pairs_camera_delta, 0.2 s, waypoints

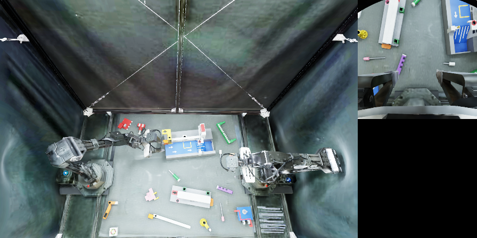R 270 239 966, -32 40 86, -1 -91 42, 62. L -94 157 1152, 82 24 52, -5 -88 48, 36. Camera 1219, 3 -43 -90

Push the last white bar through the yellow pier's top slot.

R: position x=+0 y=+0 z=+0 | L: position x=+16 y=+44 z=-17 rotation rx=-4.0 ry=+4.1 rz=+2.7 grip=+2
